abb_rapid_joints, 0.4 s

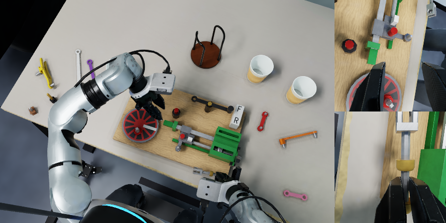R joints -97 -94 127 -37 16 10 8, 228 -128 64, 38 46 -80, 83 21 51, 7. L joints -81 51 -50 15 -29 60 -83, 299 81 164, -13 -62 -78, -90 -26 35, 35. Camera 61 -52 944, 30 14 -94, 43 -90 0
T_ROB_R: MoveAbsJ [-96.9,-94.0,126.7,-37.4,15.9,9.5,8.5], vmax, fine, tool0;
T_ROB_R: g_MoveTo 6.7;
T_ROB_L: MoveAbsJ [-81.5,50.5,-50.0,14.6,-29.3,60.1,-83.0], vmax, fine, tool0;
T_ROB_L: g_MoveTo 35.0;

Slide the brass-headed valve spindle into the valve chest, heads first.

T_ROB_R: MoveAbsJ [-87.2,-81.5,122.8,-44.8,14.0,25.7,-26.8], vmax, fine, tool0;
T_ROB_R: g_MoveTo 0.0;
T_ROB_L: MoveAbsJ [-85.0,50.1,-55.0,15.0,-37.4,60.2,-76.5], vmax, fine, tool0;
T_ROB_L: g_MoveTo 35.9;
